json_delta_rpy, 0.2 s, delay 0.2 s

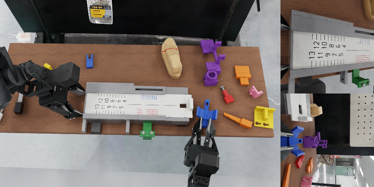R 439 -191 121, 98 -16 -8, -16 -99 0, 18. L 483 166 121, 2 -57 -82, -100 -4 0, 62. Camera 144 -27 936, 42 2 -91, 5 -100 0

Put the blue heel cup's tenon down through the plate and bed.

{"right": {"position": {"x": 0.1, "y": -0.4, "z": 0.1}, "grip": 0.00}, "left": {"grip": 0.58}}
